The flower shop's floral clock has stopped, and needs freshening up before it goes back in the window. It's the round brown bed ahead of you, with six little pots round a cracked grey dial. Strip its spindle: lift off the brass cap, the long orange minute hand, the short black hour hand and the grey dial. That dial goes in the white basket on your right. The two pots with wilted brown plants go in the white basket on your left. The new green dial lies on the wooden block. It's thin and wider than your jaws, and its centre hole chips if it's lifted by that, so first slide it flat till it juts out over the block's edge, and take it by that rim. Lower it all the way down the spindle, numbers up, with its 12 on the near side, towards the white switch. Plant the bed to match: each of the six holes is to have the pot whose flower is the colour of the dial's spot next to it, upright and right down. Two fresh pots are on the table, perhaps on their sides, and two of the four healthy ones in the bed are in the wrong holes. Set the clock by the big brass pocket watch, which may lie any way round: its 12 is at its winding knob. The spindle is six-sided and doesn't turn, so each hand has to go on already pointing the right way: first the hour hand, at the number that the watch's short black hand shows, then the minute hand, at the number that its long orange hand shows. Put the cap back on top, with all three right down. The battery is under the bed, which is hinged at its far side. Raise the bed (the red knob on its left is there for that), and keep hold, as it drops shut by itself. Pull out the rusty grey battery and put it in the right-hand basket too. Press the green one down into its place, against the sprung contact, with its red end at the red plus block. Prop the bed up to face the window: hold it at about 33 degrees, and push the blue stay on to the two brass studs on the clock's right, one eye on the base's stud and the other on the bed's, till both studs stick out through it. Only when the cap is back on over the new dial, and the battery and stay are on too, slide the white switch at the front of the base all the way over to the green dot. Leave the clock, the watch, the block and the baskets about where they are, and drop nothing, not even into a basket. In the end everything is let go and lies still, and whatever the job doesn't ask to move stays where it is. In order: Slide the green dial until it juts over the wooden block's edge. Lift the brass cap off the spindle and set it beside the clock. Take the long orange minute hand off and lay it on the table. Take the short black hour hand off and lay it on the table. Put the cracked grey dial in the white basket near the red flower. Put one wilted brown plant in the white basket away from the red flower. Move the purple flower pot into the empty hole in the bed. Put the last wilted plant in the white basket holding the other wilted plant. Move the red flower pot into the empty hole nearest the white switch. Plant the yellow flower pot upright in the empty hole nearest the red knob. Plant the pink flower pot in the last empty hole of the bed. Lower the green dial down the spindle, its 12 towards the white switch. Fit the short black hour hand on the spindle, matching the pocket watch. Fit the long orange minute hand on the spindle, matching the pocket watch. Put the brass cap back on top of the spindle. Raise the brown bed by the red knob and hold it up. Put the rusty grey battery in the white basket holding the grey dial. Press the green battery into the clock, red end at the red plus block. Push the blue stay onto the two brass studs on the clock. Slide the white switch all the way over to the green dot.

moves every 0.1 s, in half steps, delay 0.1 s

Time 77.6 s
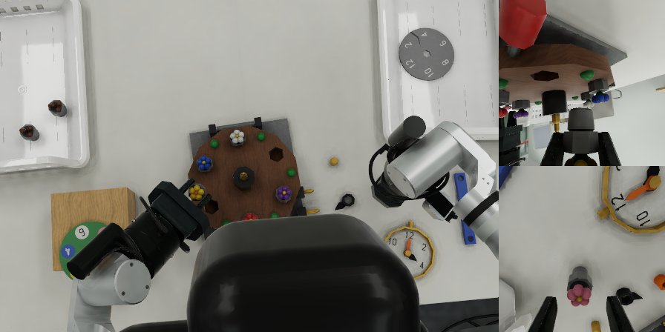C579 R567785298499600499437499423048e601701247 L476767290547556568423489563030e443714186

L516526473498488482490
L505512486
hold
hold
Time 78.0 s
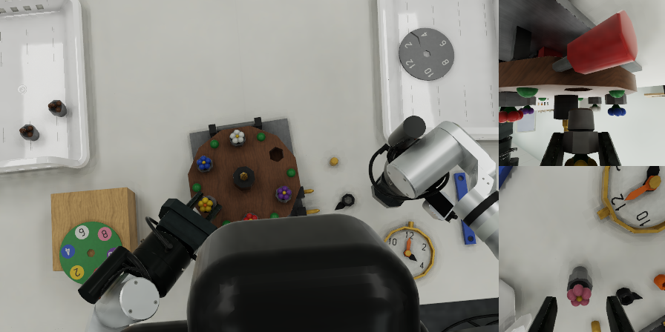C579 R567785298499600499437499423048e601701247 L480771286548551572417500556030e441712183

hold
L500510496498500500490
L502518496
L504514498498500502490
L502512500e469502513
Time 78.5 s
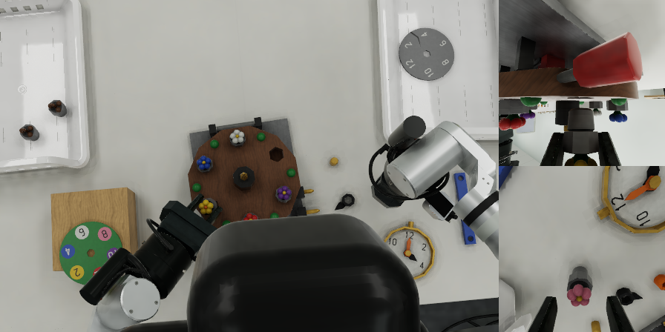C579 R567785298499600499437499423048e601701247 L480773285547552571417500556030e440712183

L502512502e458502517
L500514500
L502510502
L500506500498500500490
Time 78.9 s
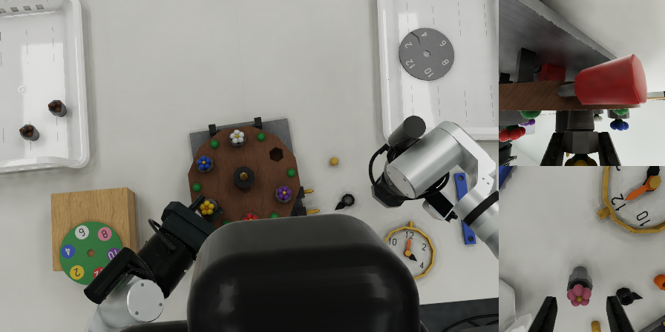C579 R567785298499600499437499423048e601701247 L480776285547553571417500555030e436713185

L498502496496500502490
L500504502487500509490e532504497
L504508504477500516490e556510505
L503512506474500518490
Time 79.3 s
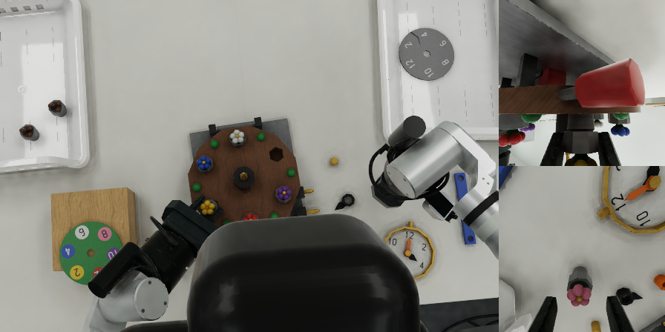C579 R567785298499600499437499423048e601701247 L480777285546557568417500556030e438713185

L503514508477498516490
L504514504487498507490
L502512502e471504514
L500512500e455504512
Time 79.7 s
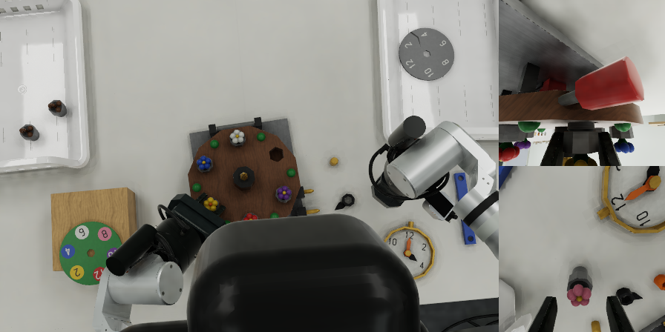C579 R567785298499600499437499423048e601701247 L481780286539571559416500555030e448715188

L500508500
hold
hold
hold
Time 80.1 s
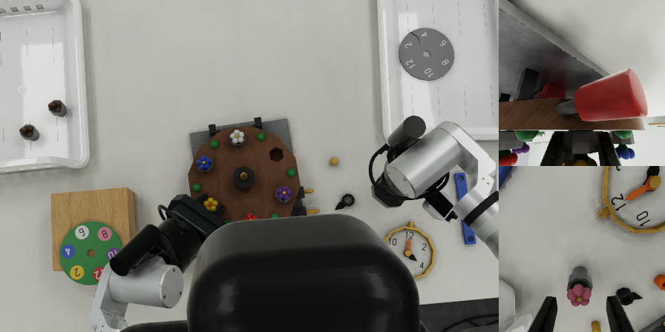C579 R567785298499600499437499423048e601701247 L481781286539571559417500555030e443716190

hold
L500500500498500500514
L500500500498500500512
L500500500500500500509
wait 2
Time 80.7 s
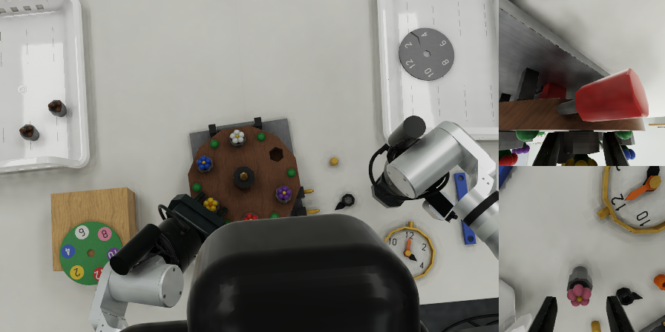C579 R567785298499600499437499423048e601701247 L481781286539571558417500555040e443716190

hold
R500516502 L497482494
R502534504 L493464487
R500536504 L489460487
R498532502 L487464487e459488486
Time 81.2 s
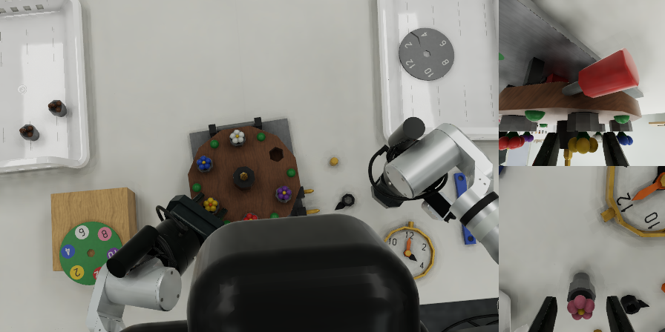C579 R568789298500600499436499423048e600702247 L481777285539571558417501556040e443715188

R496522502 L491480491e452492498
R496514502 L498496496
R498506504502498500460
R498502502502498500460
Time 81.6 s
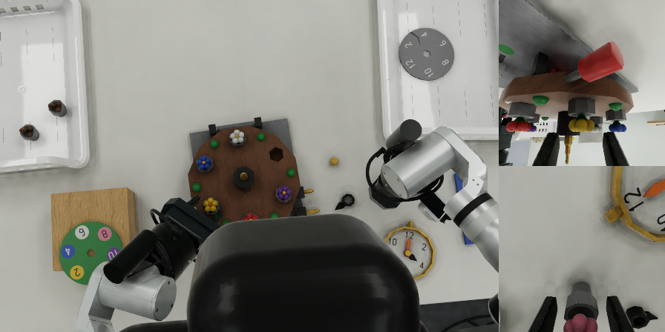C579 R568794298500600499436499423041e597704247 L479773284539572558417501555040e437713186

R498500500500500500467
R498500500500500500469
R498500500500500500469
R498500500500500500469
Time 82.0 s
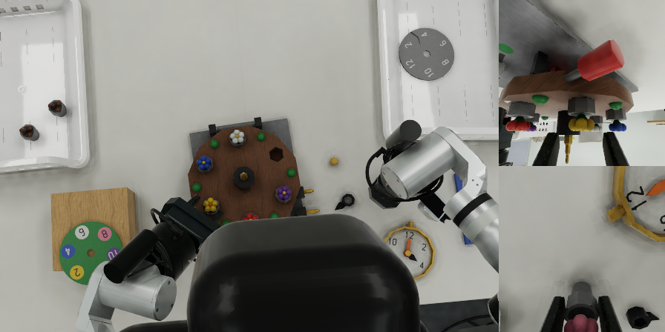C579 R568794298500600500437499423032e597704247 L479773284539571558417501555040e437713186

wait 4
R494472501500498500490 L477488484511504513500
R488444503502496500490 L457476468520508526500
R452434518505484506490 L433474440529510539494
R416438525505472510490 L418472429536512547494
R389446533507466515490 L411488416536512551492
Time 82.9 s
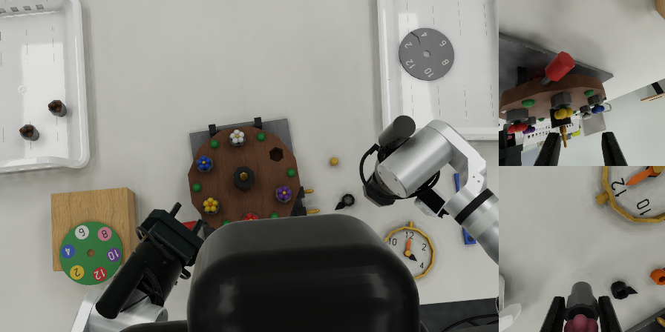C579 R560784299497600500443499418032e598702249 L468767277527566570424470557037e434706175

R379454534507464515490 L409498418538512551495
R377462534507462515490 L403514415536512551493
R373468535507462517490 L403520417538512551495
R377480534507464515490e424512540 L403530417538510553494
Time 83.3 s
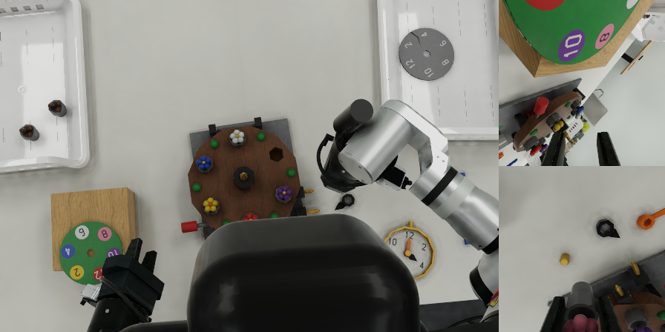C579 R539776304488599502465498406032e591703257 L452765264514551585445432549029e434693161

R379486532507466515490e421510537 L405538420538510553500
R404496524503474512490 L408548426536508549500e489542537
R430500520503482508490 L413556438534508545500e466568569
R467500511502492504490 L434548456525508534500
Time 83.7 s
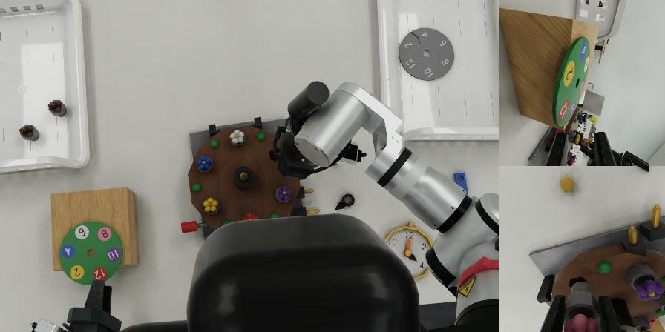C579 R514774310477597501490499400032e576705265 L431772246507524597486404524023e436696164

R490498505 L450538472518506526500
R502500504 L475522488509502513500
L494510503
hold
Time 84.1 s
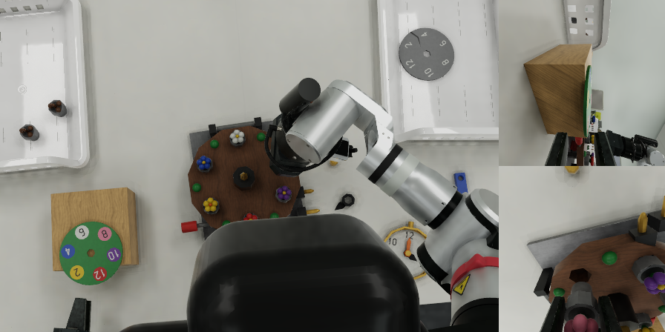C579 R511774311476597501493499400032e573704266 L422779241508514599501401514023e432706176

hold
hold
R500506502501500494490
R500514504501500490490
R498518500501498494490
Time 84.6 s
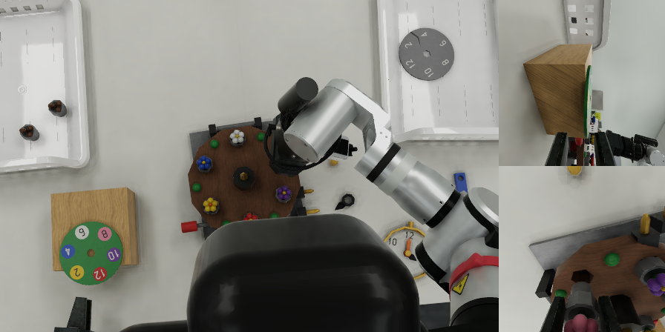C579 R512775312477597501492500400032e573704266 L423779241508514599501401514023e432707177

R498518498
R500516498
R500512498
R504508498498500496490
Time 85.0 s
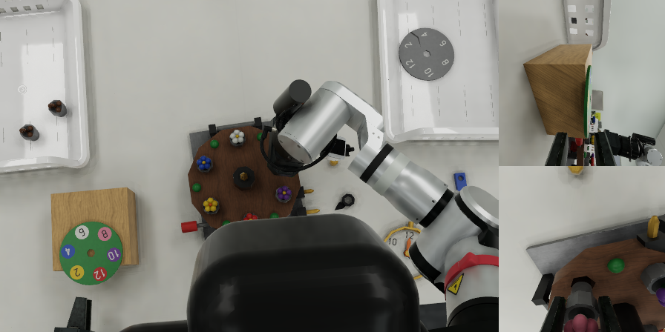C579 R511778312480598502493500400032e570705267 L423779241508514599501401514023e432707177

R508506497
R502506500500500482490
R498510500499500470490
R492510499499498468490
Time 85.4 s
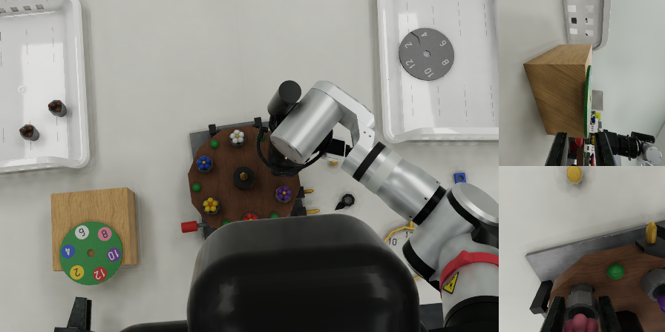C579 R512780312489599501493500400032e566704268 L422779241508514599501401514023e432707177

R492512501499498470490
R494512501499500484490
R494510501
R498510500
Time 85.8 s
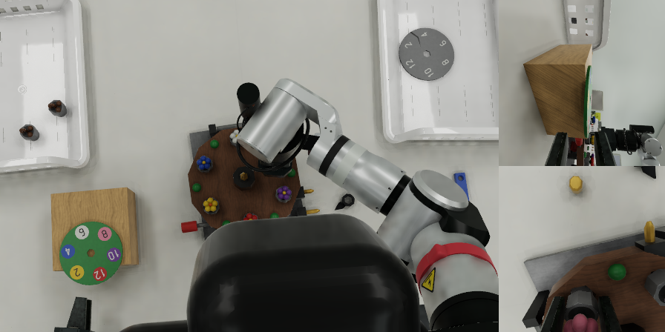C579 R511782312504600499493500400032e556702271 L422779241508514599501401514023e432707177

R498508500
R498504500
R500500500
hold
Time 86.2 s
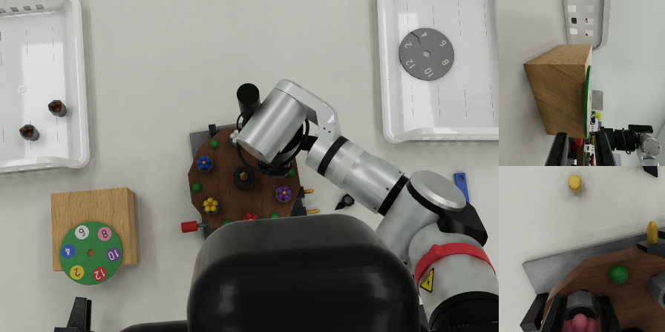C579 R511783312505600499493500400032e555702271 L422779241508514599501401514023e432707177

hold
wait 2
R500500500500500500514
R500500500500500500510
R500500500500500500507
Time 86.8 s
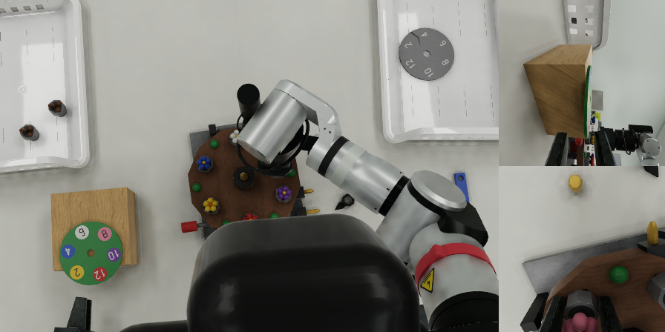C579 R511783312504600500493500400037e555702271 L422779241508514599501401514023e432707177

hold
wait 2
R500482500 L503498514
R500462500 L505498531500496500500
R500456502 L505498533
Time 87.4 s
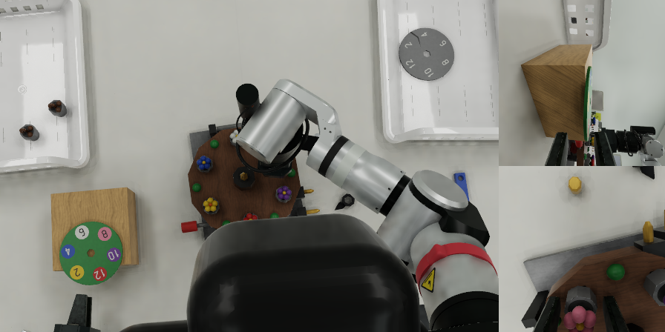C579 R511781311505600499493500400041e556702271 L423779243507514599502401514023e433707177

R500458504 L504498526
R500476504 L502498518
R500492502 L503498512
R500498500 L501500506502500498476e488500505
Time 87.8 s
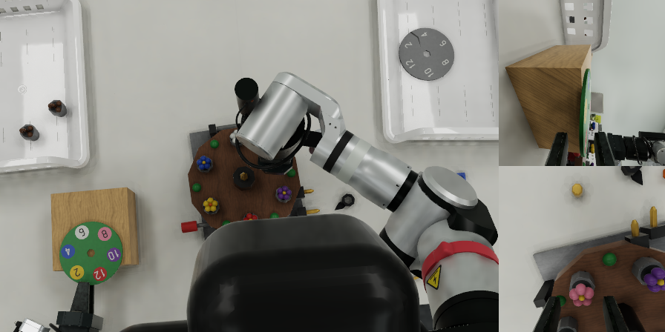C579 R511774312505600500493500400041e558701272 L423779248506514599501401514023e433707176

Re501492506 L500500504502500498476e488500505
L502500500500504500491
R502498504
hold
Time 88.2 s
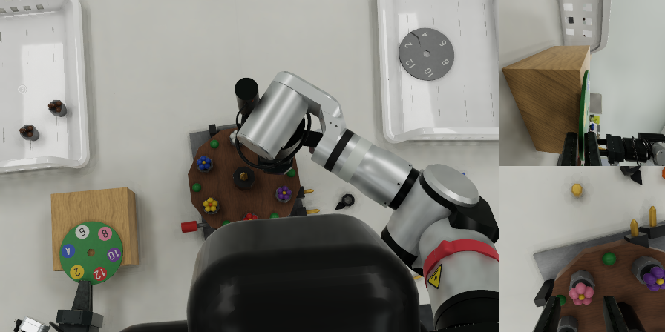C579 R511774312505600500493500400041e559700273 L423778249505513599501401513004e432707177

hold
hold
hold
hold
hold
